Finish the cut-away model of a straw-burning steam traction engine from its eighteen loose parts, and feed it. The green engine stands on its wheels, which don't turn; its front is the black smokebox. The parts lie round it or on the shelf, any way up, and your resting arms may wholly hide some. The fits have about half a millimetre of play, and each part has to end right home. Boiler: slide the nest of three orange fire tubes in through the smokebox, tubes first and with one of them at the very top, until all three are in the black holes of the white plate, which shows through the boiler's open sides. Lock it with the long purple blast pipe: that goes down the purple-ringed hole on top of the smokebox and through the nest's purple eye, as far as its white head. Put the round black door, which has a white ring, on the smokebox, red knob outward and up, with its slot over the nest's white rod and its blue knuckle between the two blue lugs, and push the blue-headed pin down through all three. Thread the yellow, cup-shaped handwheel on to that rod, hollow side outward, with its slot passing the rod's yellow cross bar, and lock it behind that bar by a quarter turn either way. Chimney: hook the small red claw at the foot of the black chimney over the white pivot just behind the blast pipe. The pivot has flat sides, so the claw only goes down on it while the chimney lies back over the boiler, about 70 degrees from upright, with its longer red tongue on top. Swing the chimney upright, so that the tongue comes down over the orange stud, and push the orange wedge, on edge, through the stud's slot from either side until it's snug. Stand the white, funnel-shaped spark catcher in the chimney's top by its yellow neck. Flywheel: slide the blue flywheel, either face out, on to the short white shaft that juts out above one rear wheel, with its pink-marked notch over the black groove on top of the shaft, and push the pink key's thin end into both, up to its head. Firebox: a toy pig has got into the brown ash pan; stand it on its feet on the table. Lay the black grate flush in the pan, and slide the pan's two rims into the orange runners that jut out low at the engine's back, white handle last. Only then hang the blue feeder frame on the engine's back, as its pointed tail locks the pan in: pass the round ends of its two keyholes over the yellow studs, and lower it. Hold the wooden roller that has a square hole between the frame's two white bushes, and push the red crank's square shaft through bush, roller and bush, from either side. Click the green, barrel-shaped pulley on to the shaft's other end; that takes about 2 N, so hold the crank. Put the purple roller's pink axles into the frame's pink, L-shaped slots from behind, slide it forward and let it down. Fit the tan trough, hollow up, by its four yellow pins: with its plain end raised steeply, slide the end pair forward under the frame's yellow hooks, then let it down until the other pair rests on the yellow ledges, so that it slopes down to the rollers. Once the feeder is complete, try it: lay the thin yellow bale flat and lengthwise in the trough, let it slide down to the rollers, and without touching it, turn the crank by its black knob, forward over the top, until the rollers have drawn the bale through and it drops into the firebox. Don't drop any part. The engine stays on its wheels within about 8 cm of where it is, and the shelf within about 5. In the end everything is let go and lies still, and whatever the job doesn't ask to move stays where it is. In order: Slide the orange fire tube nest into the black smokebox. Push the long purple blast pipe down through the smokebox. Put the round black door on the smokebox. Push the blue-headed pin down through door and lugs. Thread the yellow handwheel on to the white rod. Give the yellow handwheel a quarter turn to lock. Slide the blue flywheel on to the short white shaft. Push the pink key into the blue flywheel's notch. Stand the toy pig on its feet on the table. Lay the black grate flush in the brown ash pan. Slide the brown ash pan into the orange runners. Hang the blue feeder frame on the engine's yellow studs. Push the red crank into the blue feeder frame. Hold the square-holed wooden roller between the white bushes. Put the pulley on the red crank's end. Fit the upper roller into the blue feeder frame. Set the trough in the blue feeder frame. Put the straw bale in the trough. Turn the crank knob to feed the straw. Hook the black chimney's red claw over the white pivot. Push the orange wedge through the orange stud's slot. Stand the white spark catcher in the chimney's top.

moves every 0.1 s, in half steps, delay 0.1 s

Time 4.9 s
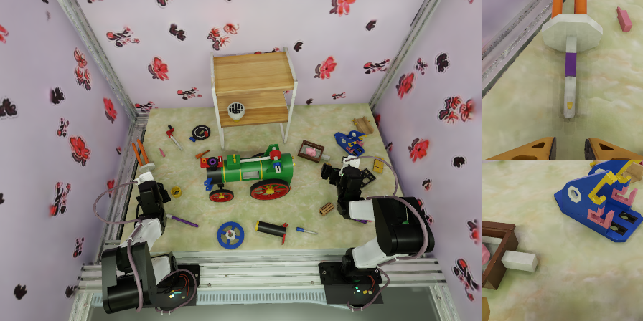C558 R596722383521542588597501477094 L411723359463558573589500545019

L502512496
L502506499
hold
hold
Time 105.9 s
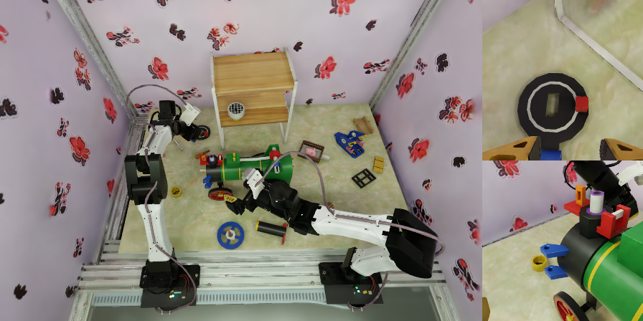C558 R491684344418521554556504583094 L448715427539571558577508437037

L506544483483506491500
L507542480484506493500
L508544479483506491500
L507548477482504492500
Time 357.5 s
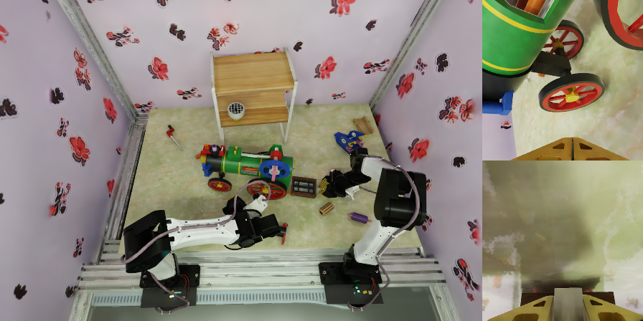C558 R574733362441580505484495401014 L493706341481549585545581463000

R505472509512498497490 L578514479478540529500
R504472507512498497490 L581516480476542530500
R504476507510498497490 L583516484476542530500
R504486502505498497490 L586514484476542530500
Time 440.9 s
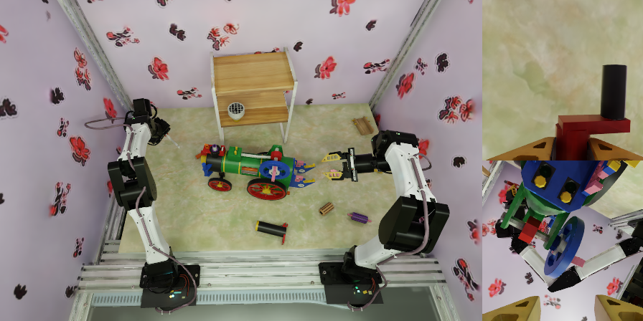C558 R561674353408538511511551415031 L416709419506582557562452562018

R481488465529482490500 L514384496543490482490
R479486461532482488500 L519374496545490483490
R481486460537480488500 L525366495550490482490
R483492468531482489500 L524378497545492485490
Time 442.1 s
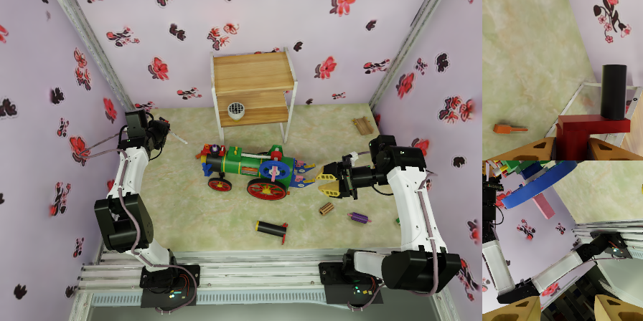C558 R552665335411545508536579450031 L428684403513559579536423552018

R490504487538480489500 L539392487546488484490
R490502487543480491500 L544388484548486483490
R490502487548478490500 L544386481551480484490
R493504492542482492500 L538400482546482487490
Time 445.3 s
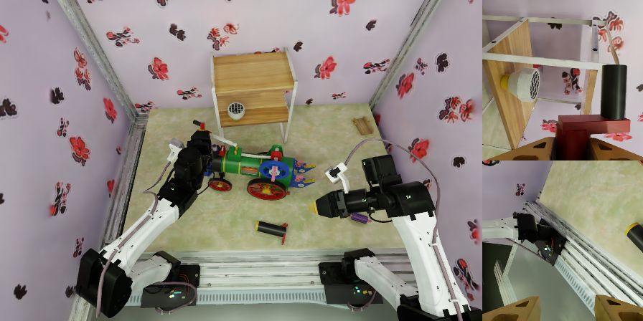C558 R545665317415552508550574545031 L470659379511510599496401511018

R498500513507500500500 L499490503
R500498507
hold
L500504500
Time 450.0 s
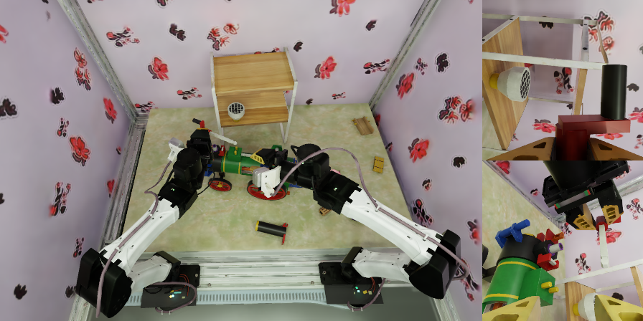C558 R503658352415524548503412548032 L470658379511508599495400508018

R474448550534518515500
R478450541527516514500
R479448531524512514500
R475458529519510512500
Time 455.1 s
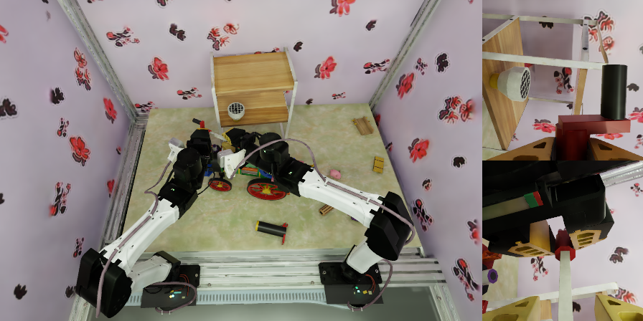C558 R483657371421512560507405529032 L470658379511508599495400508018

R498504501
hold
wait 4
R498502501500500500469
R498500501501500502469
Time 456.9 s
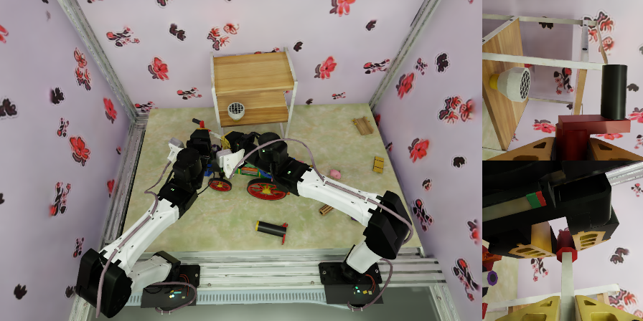C558 R483657371421512560507405529008 L470658379511508599495400508019

L501500502498500501511
R502506499
R502508499
R502508499
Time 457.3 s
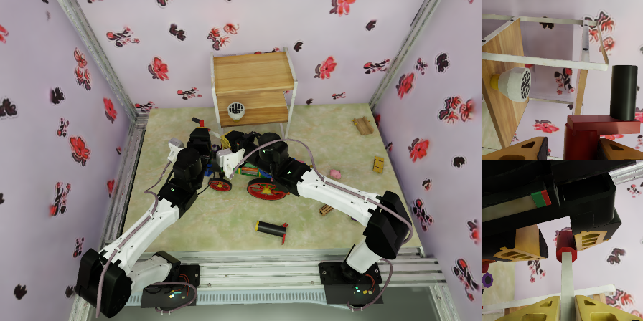C558 R483656371420511560508404528008 L470659379511508599496400509029

R502506499 L497500495498498501500
L496500489
L489502474497494502500
L486506460495494503500
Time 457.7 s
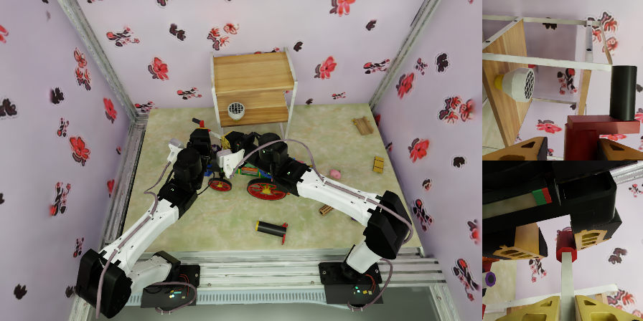C558 R483657371420511560508404528008 L470659378511510599496401510029

L487508466497494502500
L485512467497494502500
L490520471497494502500
L495520468
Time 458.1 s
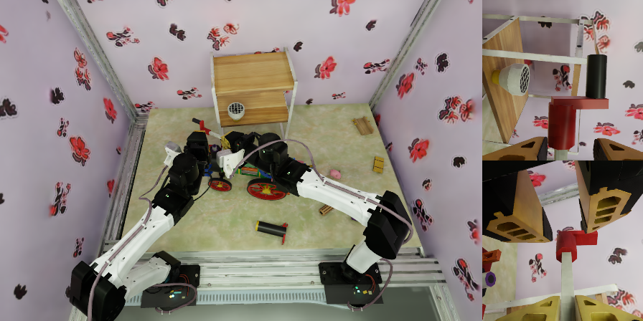C558 R483657371420511560508404528008 L469656373512508599496400509029

L494514471497496499500
L491512477
L492516482497496499500
L494518482
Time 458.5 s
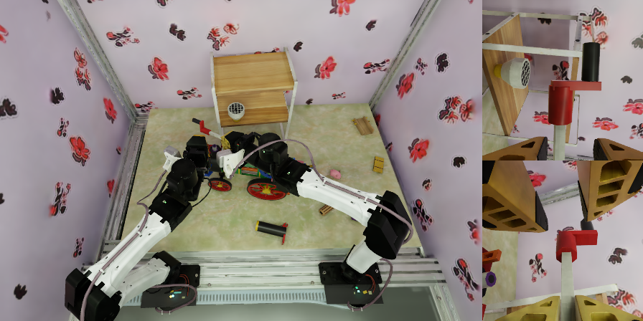C558 R483657371420511560508404528008 L469655369513507599496400508029

L494518482
L494516482497496499500
L493518488
L491520493
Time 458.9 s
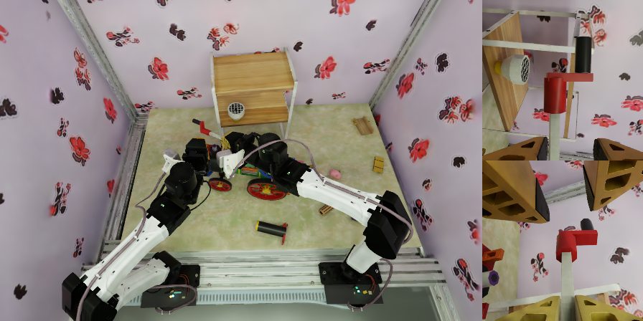C558 R483658371421512560507405529008 L469654366514507599495400507029

L494522497497496499500
L495522499
R500496500 L495520499
L495514499
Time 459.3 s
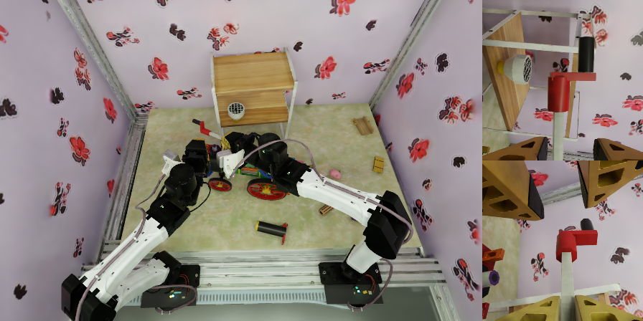C558 R483658371421512560507405529008 L469656366513508599496400508029

L495508499
L496502500
hold
hold
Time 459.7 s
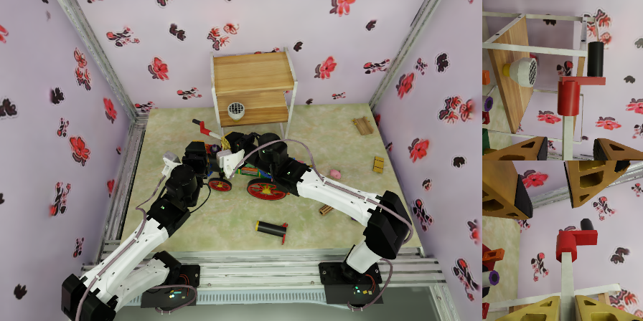C558 R483658371421512560507405529008 L468657366512509599496401509029

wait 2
L502496499
L502496499
L500496500
L500496500
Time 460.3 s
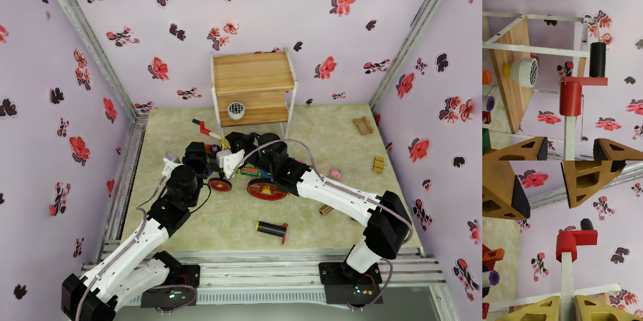C558 R483658371421512560507405529008 L468658366512509599495401509029

L500496500
hold
hold
hold
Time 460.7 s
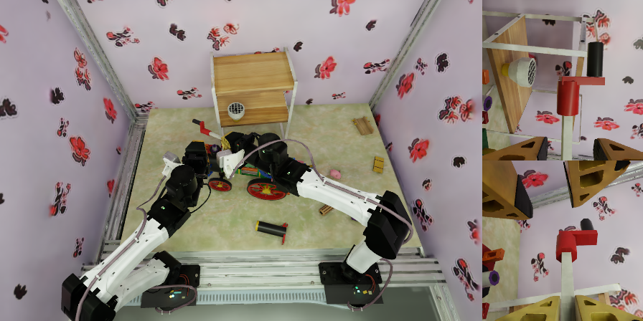C558 R483658371421512560507405529008 L468657366512508599495400509029

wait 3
R510486494501490502494 L510486501510510506510
R521472485504478502494 L522472501519522509510
R543454482508474505494 L522472501525528515505
R565438480513474506494 L519476501527530521500
R570436477516476507494 L515480498525528523500
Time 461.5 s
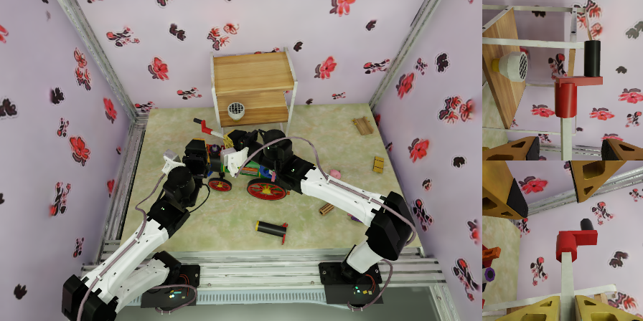C558 R488652372417509555509404528008 L469655366519501598499400501039

R569448467518474503494 L517482497526528524500
R567466463519472501494 L519482496526528524500
R567476463521472499494 L519484496527528526500
R570482457525472499494 L519482496527528526500
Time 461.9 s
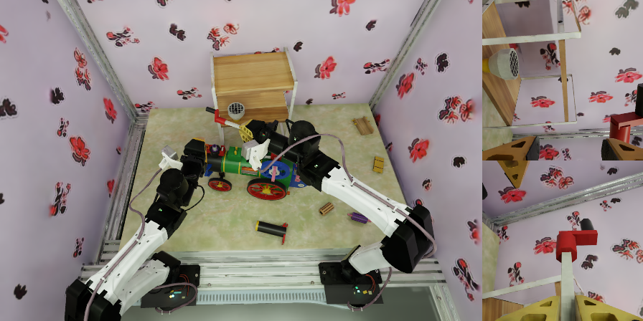C558 R500642370413500550512403522008 L469655367528494596509401491039

R570480449528472500494 L518482494527528526500
R570478445532472500494 L519484493527528526500
R570486438535472500494 L519488493527528526500
R571498435537474499494 L522490494528530528500
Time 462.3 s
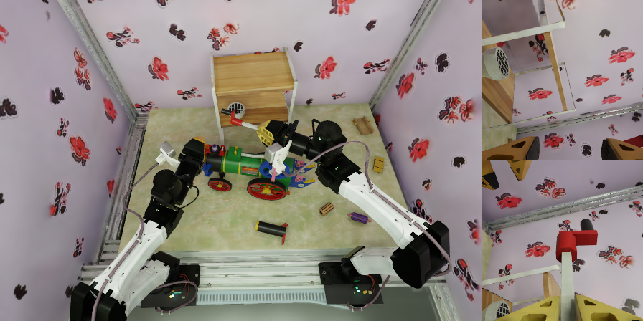C558 R513639365410494542512402513008 L469653366537487592517404479039

R567512433536474498494 L520494495525528527500
R561526434535476496494 L523498496523528528500
R557536432536476495494 L522498494523528528500
R553544432534478494494 L522500494523526528500
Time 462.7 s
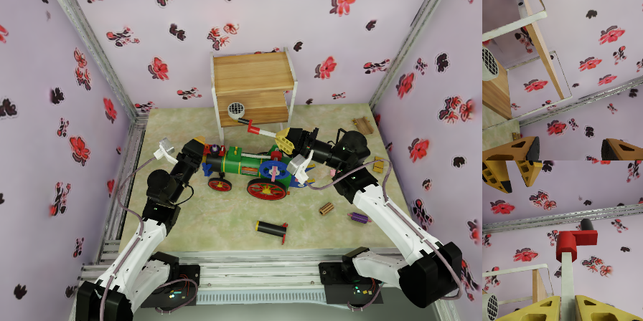C558 R524641358407489535512401501008 L470652366548482586524409467039

R548550432533480492494 L520502495523526528500
R546556431532480491494 L522504494523526528500
R542560433532482491494 L519504493522526526500
R539572444523486489494 L521504492522526526500
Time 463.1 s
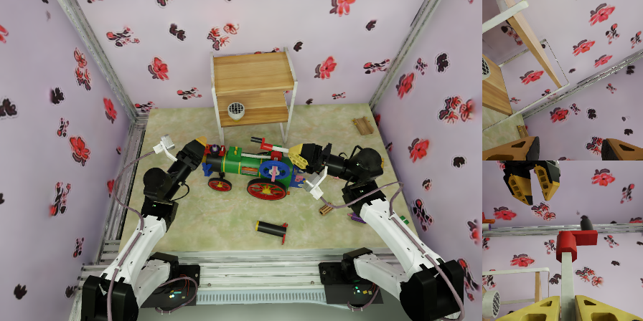C558 R533649349405488527510401490008 L471652366557479579530415456039

R536580455517492490494 L520506491522524526500
R536586463510496489494 L521506492522524526500
R523564472507496491494 L521506492524526530500
R512538481508494493494 L523506491527528530500
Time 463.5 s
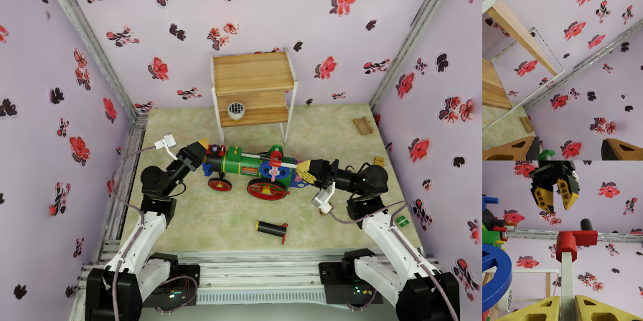C558 R539659344404490526507401486008 L472653366566479572534423446039

R504518486507494496494 L526502489529530534500
R504518491504496495494 L527496487532532535500
R504522495 L530488484535534535500
R502524496 L530486484536534534500
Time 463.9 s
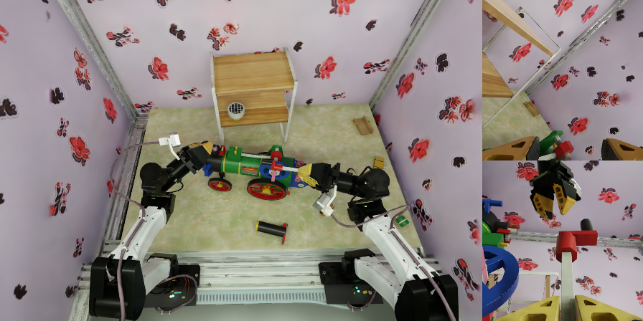C558 R539659343403489524507402483008 L475655365578482560536434434039

R502520496 L534492482534534534500
R501514497 L535498481531534533500
R502508499 L537502480529532534500
R500506500 L538508482525532534500
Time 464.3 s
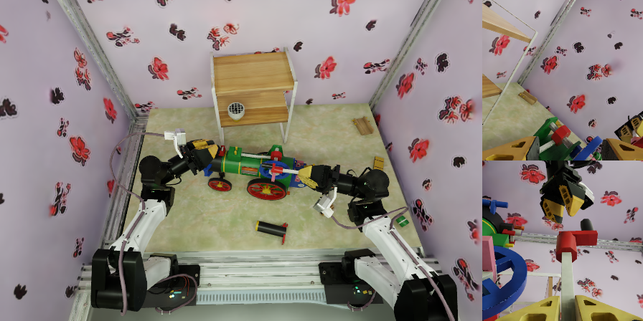C558 R539661342403490523505402481008 L480653362588485546534452419039

R501506502 L541516483519532533500
R499504503 L544524481515534533500
L545530478513534534500
L544530476510534533500
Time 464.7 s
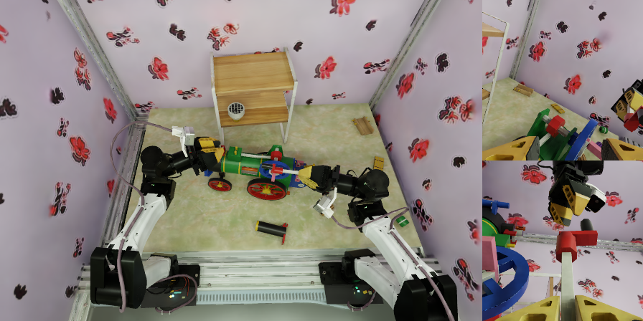C558 R539662342403491523505402482008 L486652359594493532529469409039

L547530473510532533500
L547532470510532533500
L547534465511532535500
L546532464512532537500
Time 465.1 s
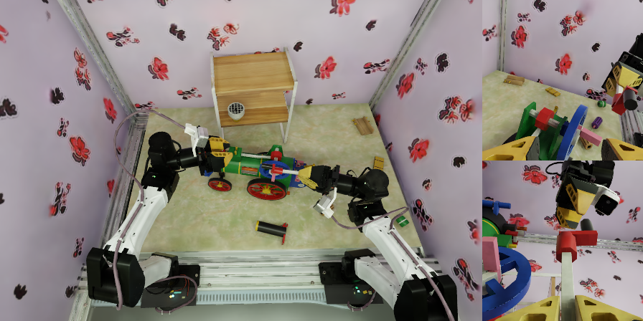C558 R539662342403491523505402483008 L493652355598504520520486403039

L546530459514534536500
L545530457514534536500
L545532457514532536500
L539532461513528534500
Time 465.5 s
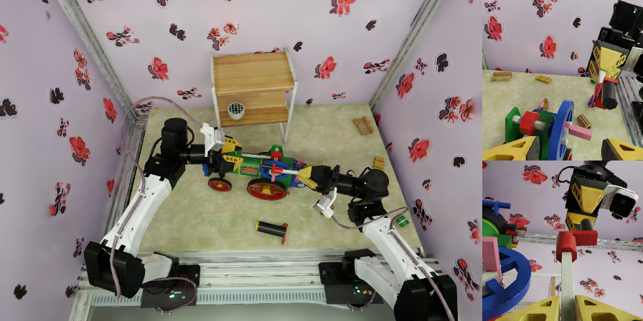C558 R539662342403491523505402483008 L501651350598518506505503400039

L527532468507520528500
L520526474503516521500
L515518482500514516500
L517508485500514512500
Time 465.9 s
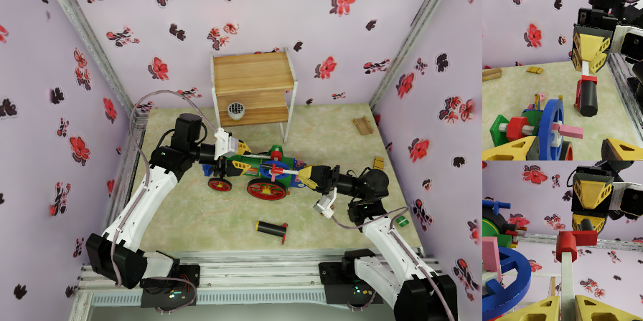C558 R539662342403491523505402483008 L506652346596528500496514401039

L516504488499512510500
L515504486498512508500
L513504487497512506500
L514504489497512506500
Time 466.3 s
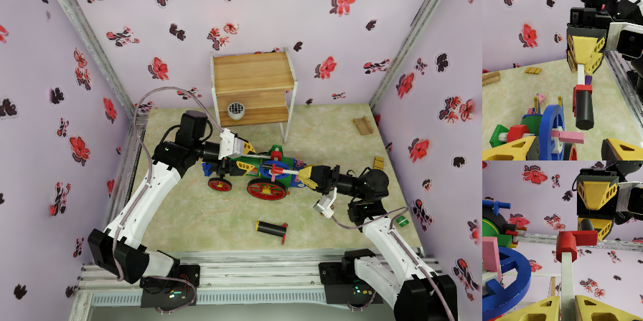C558 R539662342403491523505402483008 L508650345595530498492519402039

L513506490496510505500
L510506489493508504500
L504510491491506505500
L502510492489506504500
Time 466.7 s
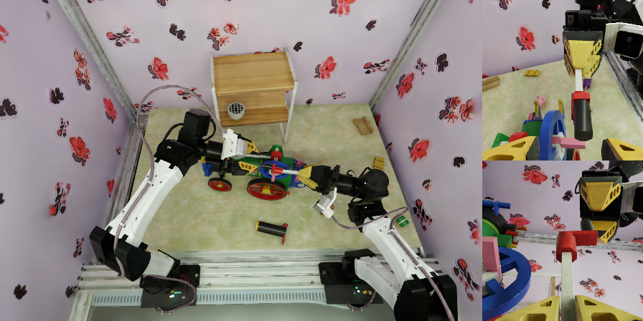C558 R539662342403491523505402483008 L509650345595531497489522403039

L502508492489504504500
L503508494489504504500
L502508492488504503500
L500508493490504503500
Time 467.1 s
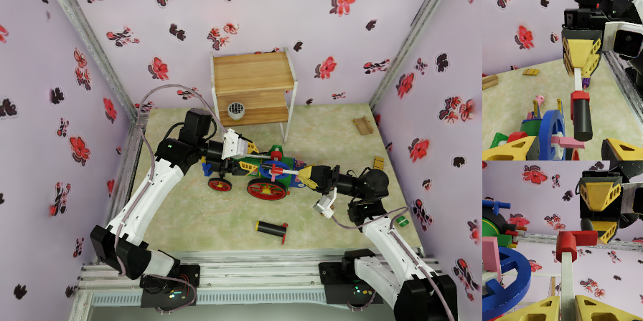C558 R539662342403491523505402483008 L510651345595532495488520403039

L500504493494504501500
L500500493
L501498495
L501496495
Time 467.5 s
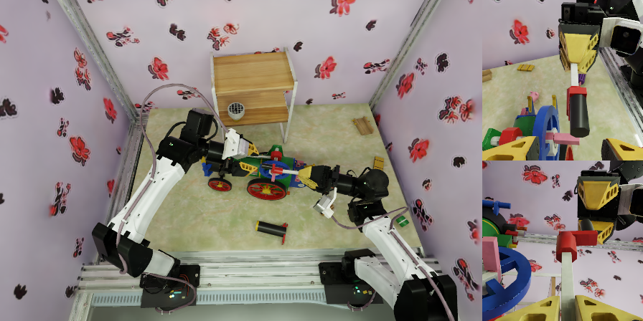C558 R539662342403491523505402483008 L510652345594534494488517402039

L501496497
L501496497
hold
hold
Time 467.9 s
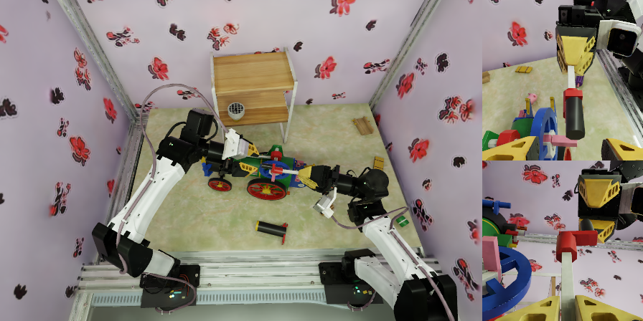C558 R539662342403491523505402483008 L510651344594533493487517402039

hold
L516502504503496498500
L532504507507494496500
L542512505505494497500
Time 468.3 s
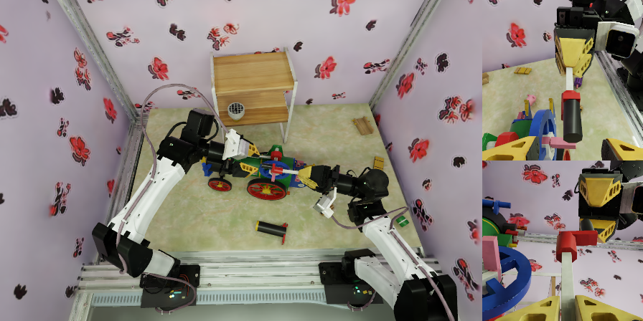C558 R539662342403491523505402483008 L512651343594532491485518403039

L540516509503490498500
L532514511504488500500
L521508516504488500500
L517506518504488500500
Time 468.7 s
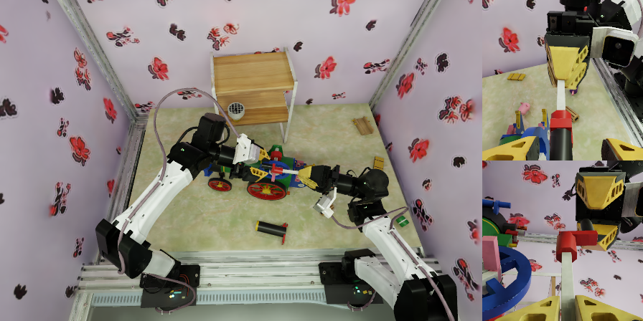C558 R539662342403491523505402483008 L518654341594531490484517403039

L515508517504488500500
L516512516503490501500
L512514516501490502500
L513514518501490502500
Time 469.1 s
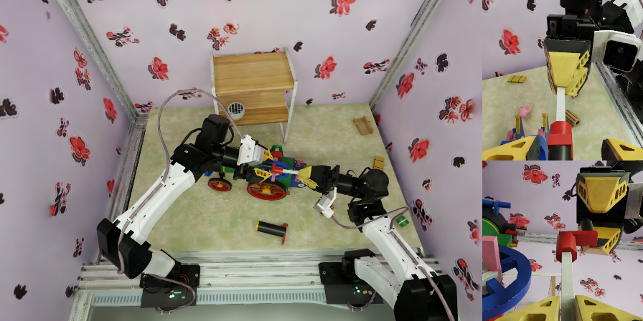C558 R539662342403491523505402483008 L520653341595531490484518403039

L515516517501490502500
L516520516501490502500
L513522518499490503500
L508520521500490504500
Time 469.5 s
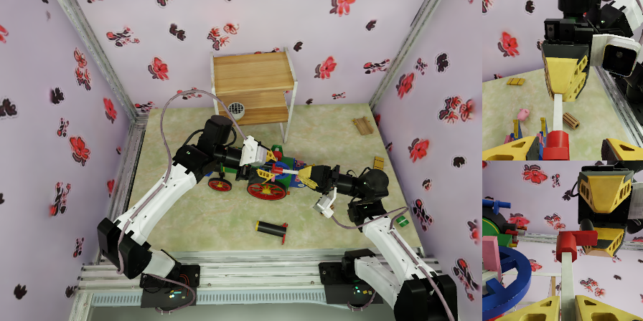C558 R539662342403491523505402483008 L522654340595530490484518403039

L504516523502490503500
L504516523502490503500
L503514521502490503500
L503512521501490502500
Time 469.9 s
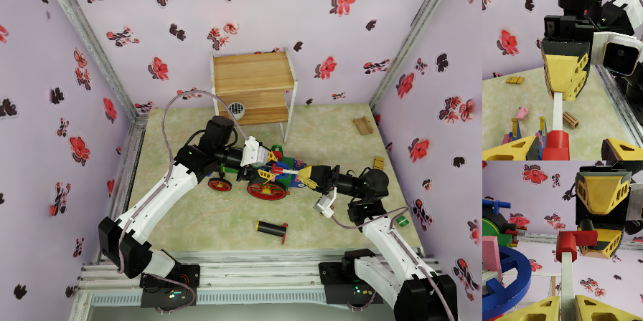C558 R539662342403491523505402483008 L522654340595531490484517403039

L503512517501492502500
L503510512501494502500
L502508508
L500502504
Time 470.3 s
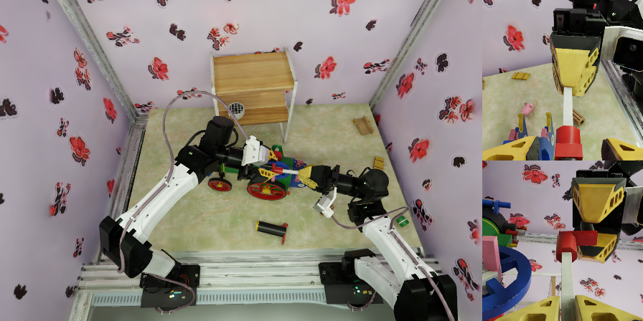C558 R539662342403491523505402483008 L523655343595532494488518402039

L500502500
hold
L501500497499500498462
L501500497499500498462
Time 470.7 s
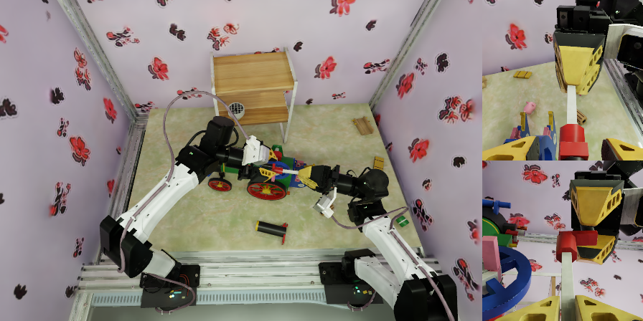C558 R539662342403491523505402483008 L523656343595532494488518402018

L501498497500502500483
L499496498502502499488
L498496497502502499488
L500496496502502499488
L500496496
L499496498
L499496498
L499496498
L499496498
L499496498
L499496498
L501496497
L499496498
L499496498
L499496498
L499496498
L501496497
L501498497
L499496498
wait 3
R502500499500500500514
R502502499500500500513
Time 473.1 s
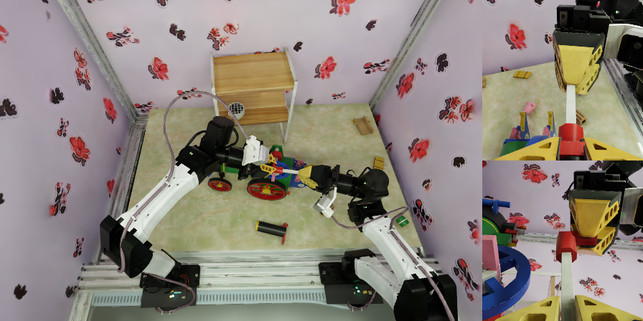C558 R539662343403491523505402483009 L523656343595532494488518402013

R499502498500500500511
hold
L499502503497496502490
L499502503497496502490
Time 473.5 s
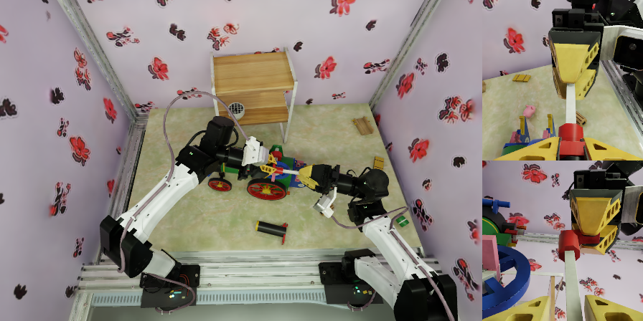C558 R539662343403491523505402483019 L523655342595531493486520403013

R507498489504496500500 L499504503497496502490
R512496477509490499500 L499502503497496502490
R531492466515490498500 L499502503
R544494460519490496500
R539500461516492495500 L499504503
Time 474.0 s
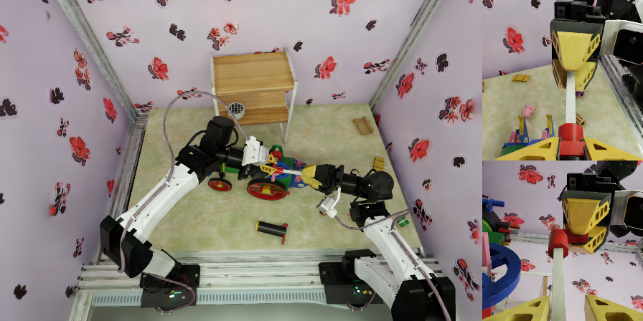C558 R543659341403489522506403477020 L523655342595531493486519403013

R534508464511494496500 L499508503
R529512471507496496500 L499510505
R528516481 L496510509499494503490
R522520490496500498500 L495510508499494503490
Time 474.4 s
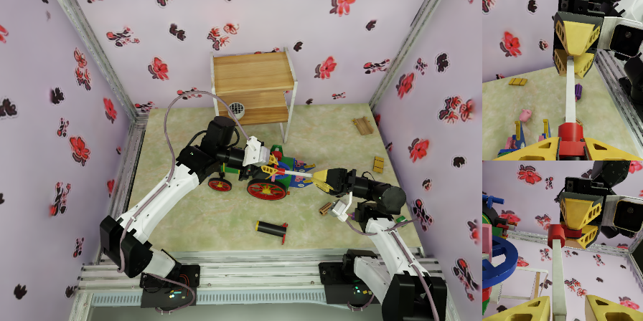C558 R549658338403489521504404472020 L524654341595530491485519403014

R515520494491500501500 L497510506
R511522496487502501500 L495508503
R510526506483502503500 L497508502
R512528512480504502500 L497508502
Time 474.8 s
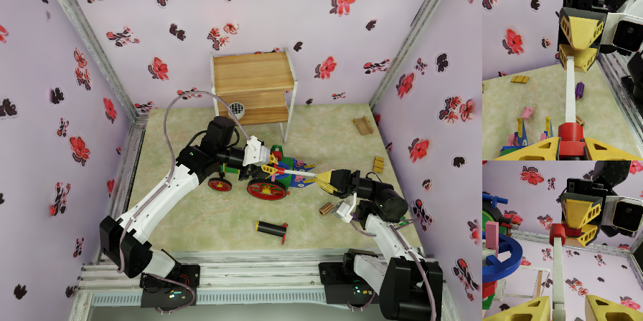C558 R551659337403491521504404474020 L523655341595531493486518403014

R514528515477504504500 L498506504
R514524515480506505500
R510522513482504506500
R506520510487504505500
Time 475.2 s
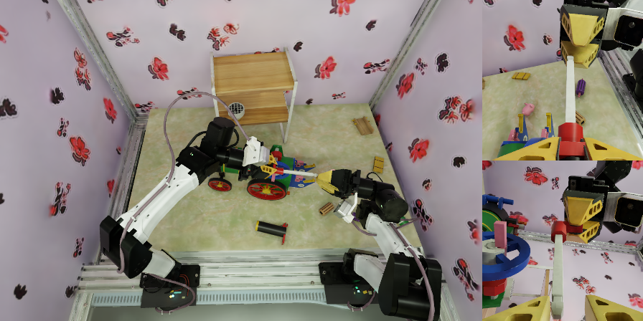C558 R552660338403492522503403477020 L523657343594533496489518402014

R506520510487502505500 L502492492
R506520510487504505500 L505488488501506497490
R506522510487502505500 L505488488501506497490
R505518509489502504500 L503488489501506497490
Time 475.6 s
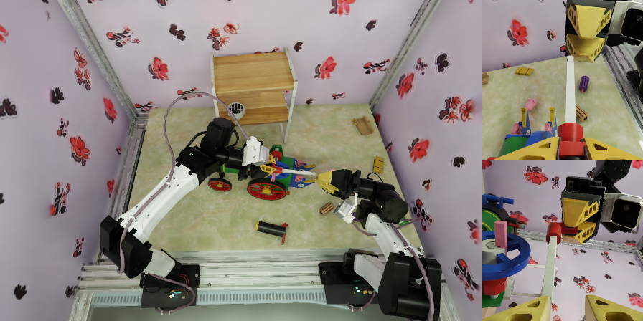C558 R552662338403492522503402479020 L522657343594533496490517402014

R505510509491502505500 L502488492501506497490
R503504505495502503500 L503488494502506496490
R503502505 L503486494502504496490
R502500503 L502488496
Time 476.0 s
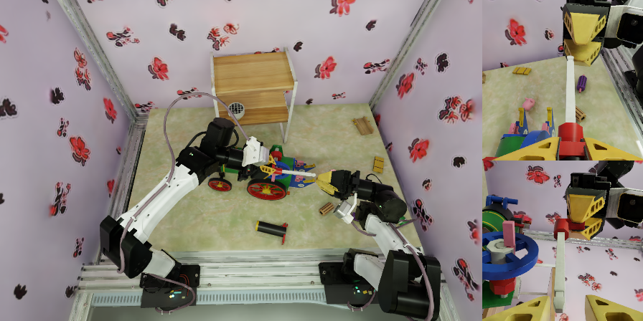C558 R552663339403492523504402482020 L522657343594533495489517402014

L502490499
L502492499
L502494499
hold
